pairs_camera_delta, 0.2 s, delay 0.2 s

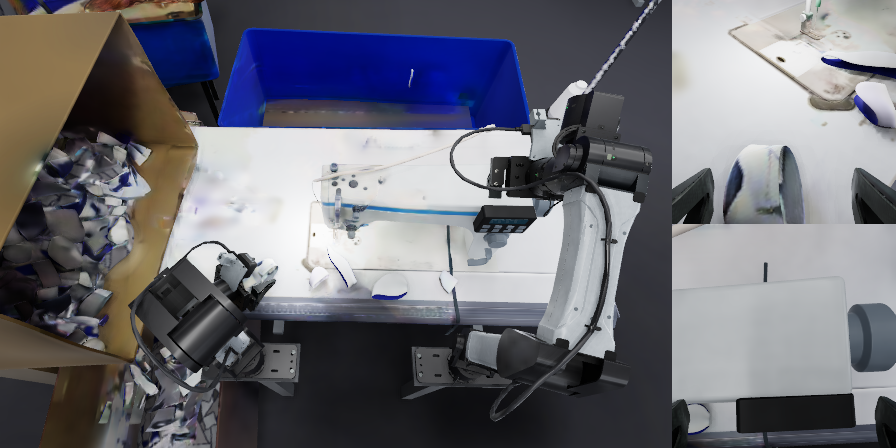R 328 -75 684, 3 -4 100, 100 4 -3, 98. L -179 113 892, 65 -34 68, 71 60 -37, 75. Camera 889, 0 -47 -88

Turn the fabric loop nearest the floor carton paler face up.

R: position x=+0 y=+0 z=+0 | L: position x=-8 y=+13 z=+37 rotation rx=-0.3 ry=-3.1 rz=+1.4 grip=+1
